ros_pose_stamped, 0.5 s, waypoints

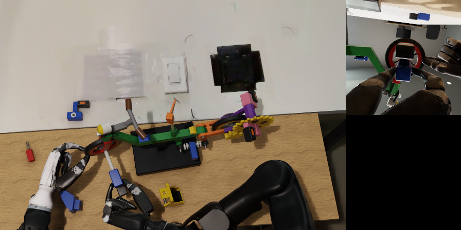R 361 118 113, 97 22 -13, -23 97 -11, 22, tips 15 89 169, 14 129 188, 6 91 124, -8 97 116, -31 110 118. L 441 188 124, 33 -95 -1, 95 32 3, 11, tips -11 102 161, -12 140 168, -3 110 116, 11 112 111, 35 114 109. Camera 139 15 1118, 35 -4 -94, -12 -99 0
right_pose: {position: {x: 0.3612, y: 0.1181, z: 0.1127}, orientation: {x: -0.125, y: 0.740, z: 0.037, w: 0.660}}
right_gripper: {position: 0.0216}
right_thumb: {thumb_x: 0.0147, thumb_y: 0.0892, thumb_z: 0.1685}
right_index: {index_x: 0.0135, index_y: 0.1286, index_z: 0.1883}
right_middle: {middle_x: 0.0062, middle_y: 0.0914, middle_z: 0.1239}
right_ring: {ring_x: -0.0085, ring_y: 0.0969, ring_z: 0.1163}
right_little: {little_x: -0.0305, little_y: 0.1103, little_z: 0.1183}
left_pose: {position: {x: 0.4410, y: 0.1878, z: 0.1241}, orientation: {x: 0.423, y: 0.572, z: -0.398, w: 0.579}}
left_gripper: {position: 0.0110}
left_thumb: {thumb_x: -0.0111, thumb_y: 0.1015, thumb_z: 0.1613}
left_index: {index_x: -0.0121, index_y: 0.1398, index_z: 0.1677}
left_middle: {middle_x: -0.0033, middle_y: 0.1104, middle_z: 0.1157}
left_ring: {ring_x: 0.0109, ring_y: 0.1121, ring_z: 0.1111}
left_little: {little_x: 0.0345, little_y: 0.1136, little_z: 0.1093}

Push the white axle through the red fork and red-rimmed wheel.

right_pose: {position: {x: 0.3752, y: 0.1220, z: 0.1143}, orientation: {x: -0.122, y: 0.741, z: 0.045, w: 0.659}}
right_gripper: {position: 0.0000}
right_thumb: {thumb_x: 0.0147, thumb_y: 0.0891, thumb_z: 0.1686}
right_index: {index_x: 0.0135, index_y: 0.1278, index_z: 0.1881}
left_pose: {position: {x: 0.4407, y: 0.1877, z: 0.1247}, orientation: {x: 0.426, y: 0.569, z: -0.402, w: 0.577}}
left_gripper: {position: 0.0000}
left_thumb: {thumb_x: -0.0112, thumb_y: 0.1010, thumb_z: 0.1615}
left_index: {index_x: -0.0121, index_y: 0.1397, index_z: 0.1677}
